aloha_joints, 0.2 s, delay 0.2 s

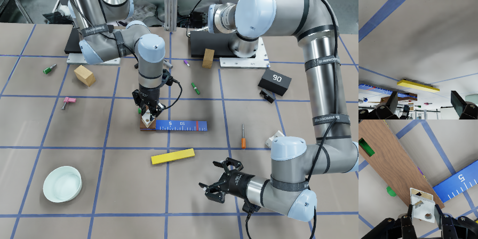R joints 114 -74 120 -143 -100 -122, 438 -84 62, 16 -11 -98, 56 83 1, 39. L joints -86 -143 -60 -104 54 -37, 670 130 65, -44 -62 -64, 81 -58 0, 87. Camera 891 -2 803, -51 5 -86, 1 100 5
[-1.496, -2.489, -1.043, -1.809, 0.941, -0.653, 1.00, 1.985, -1.300, 2.098, -2.495, -1.739, -2.132, 0.45]

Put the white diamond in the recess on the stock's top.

[-1.496, -2.489, -1.043, -1.809, 0.941, -0.653, 1.00, 1.984, -1.291, 2.105, -2.509, -1.739, -2.132, 0.00]
